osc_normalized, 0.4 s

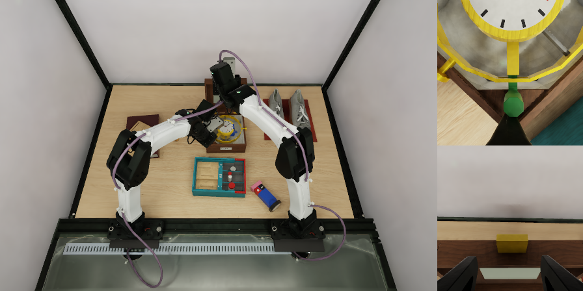R 520 -36 280, 88 1 -47, 2 -100 1, 51. L 354 34 94, 26 -25 -93, -70 -72 0, 0. Camera -179 -1 961, 50 -1 -86, 0 -100 1

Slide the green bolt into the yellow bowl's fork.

[0.000, 0.000, 0.000, 0.000, 0.000, 0.000, -0.13, 0.005, -0.005, -0.001, 0.000, 0.000, 0.000, 1.00]
